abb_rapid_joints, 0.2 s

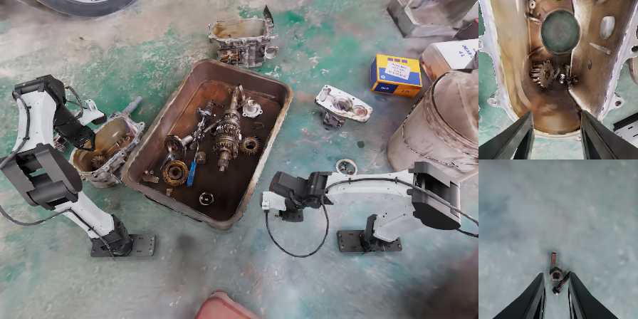R joints 69 87 48 -36 -4 -18, 95 -119 47, 3 26 -96, 100 -5 2, 23. L joints 21 99 93 -84 0 57, 291 511 178, -1 0 -100, -58 -81 1, 44. Camera -170 23 928, 47 0 -88, -2 -100 0
T_ROB_R: MoveAbsJ [69.1,87.4,47.8,-35.7,-3.7,-17.6], vmax, fine, tool0;
T_ROB_R: g_MoveTo 23.0;
T_ROB_L: MoveAbsJ [21.0,99.5,93.3,-84.3,0.0,56.8], vmax, fine, tool0;
T_ROB_L: g_MoveTo 44.3;

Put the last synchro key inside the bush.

T_ROB_R: MoveAbsJ [70.3,87.1,47.5,-35.3,-2.9,-17.3], vmax, fine, tool0;
T_ROB_R: g_MoveTo 23.3;
T_ROB_L: g_MoveTo 43.4;
